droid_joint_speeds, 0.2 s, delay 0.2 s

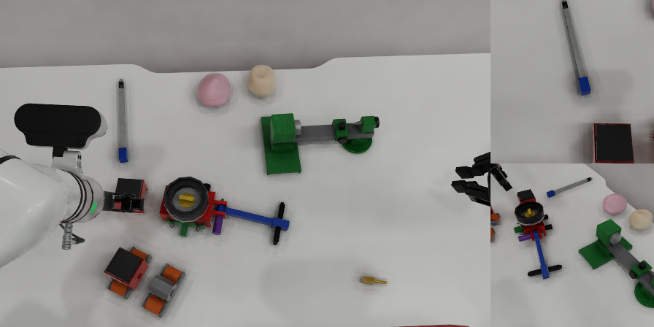R joints 16 63 -117 -72 122 58 -81, 359 -273 191, 30 59 -75, 89 -45 0, 16. L joints -23 -107 104 93 154 83 -205, 383 221 105, 34 -4 -94, -12 -99 0, 56. Camera 95 37 796, 45 -2 -90, -5 -100 0

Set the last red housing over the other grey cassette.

[0.00, 0.00, 0.00, 0.00, 0.00, 0.00, 0.00, 0.74, -0.16, -0.08, 0.00, -0.51, 0.01, -0.32, 0.09, 0.04]
